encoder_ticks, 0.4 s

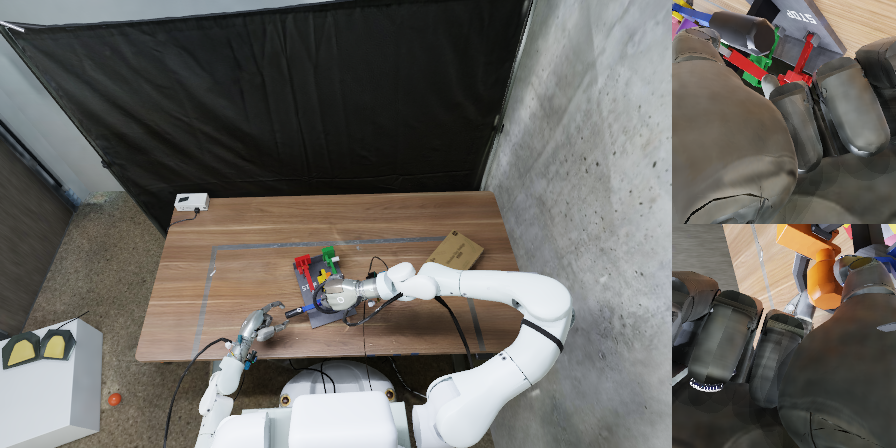R joints 80 -55 -147 -135 -63 9 -13, 418 4 280, 70 21 -69, 22 -97 -7, 22, tips -40 -149 230, -39 -181 233, -13 -144 130, 6 -146 130, 25 -150 123. L joints 93 25 -8 -112 13 -20 -9, 407 181 111, 31 -83 -46, 94 33 3, 45, tips -39 137 237, -40 191 237, -12 143 138, 9 144 134, 28 149 125. Camera -86 2 1391, 56 -1 -83, -4 -100 -2
2955,1419,379,508,1330,2149,1903,22,-40,-149,230,-39,-181,233,-13,-144,130,6,-146,130,25,-150,123,3102,2337,1955,770,2193,1824,1948,45,-39,137,237,-40,191,237,-12,143,138,9,144,134,28,149,125

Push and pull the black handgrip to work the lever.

2955,1419,379,508,1330,2149,1903,0,-40,-148,230,-39,-181,233,-13,-144,130,6,-146,130,25,-150,123,3077,2334,1979,795,2203,1813,1952,44,-39,136,237,-40,191,237,-12,143,138,9,144,134,28,149,125
